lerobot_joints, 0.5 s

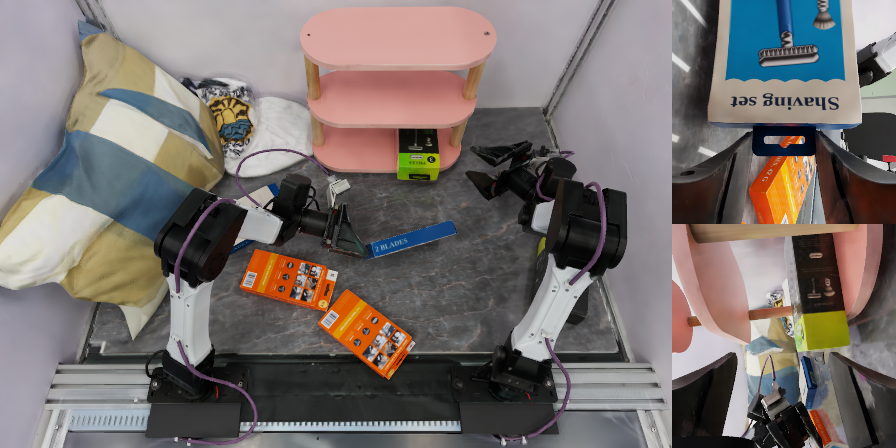R joints -18 120 54 52 -50 80, 480 -303 116, 83 53 -13, -12 -6 -99, 77. L joints -28 120 58 24 66 -35, 275 -28 69, -14 -96 -24, -37 -17 91, 49. Camera -175 -3 944, 51 3 -86, 0 -100 -3
{"right_j1.pos": -18.2, "right_j2.pos": 119.6, "right_j3.pos": 53.9, "right_j4.pos": 51.9, "right_j5.pos": -49.9, "right_j6.pos": 79.6, "right_grip.pos": 90, "left_j1.pos": -28.1, "left_j2.pos": 119.6, "left_j3.pos": 57.7, "left_j4.pos": 24.2, "left_j5.pos": 65.6, "left_j6.pos": -35.1, "left_grip.pos": 57}

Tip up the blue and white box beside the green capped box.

{"right_j1.pos": -18.2, "right_j2.pos": 119.6, "right_j3.pos": 53.9, "right_j4.pos": 51.9, "right_j5.pos": -49.9, "right_j6.pos": 79.6, "right_grip.pos": 91, "left_j1.pos": -25.0, "left_j2.pos": 130.7, "left_j3.pos": 59.8, "left_j4.pos": 47.2, "left_j5.pos": 76.3, "left_j6.pos": -65.2, "left_grip.pos": 54}
